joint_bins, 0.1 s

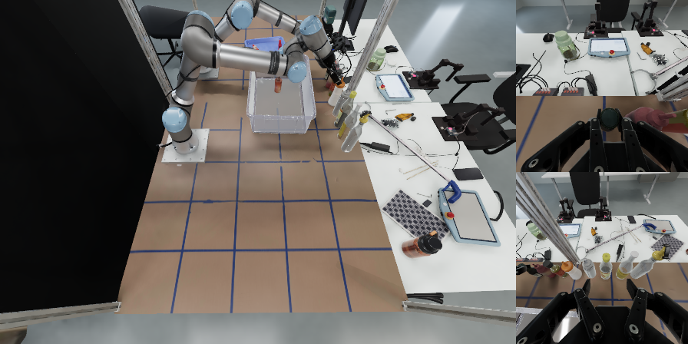R joints 92 -63 73 -140 -91 1, 823 -212 332, 64 0 -77, 1 -100 0, 75. L joints -90 -143 -60 -29 90 -1, 942 235 123, 62 0 -79, 0 -100 0, 31. Camera 436 -1116 995, -1 49 -87, 100 0 -1

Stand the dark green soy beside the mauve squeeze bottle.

128 128 128 128 128 128 219 128 128 128 128 128 128 1
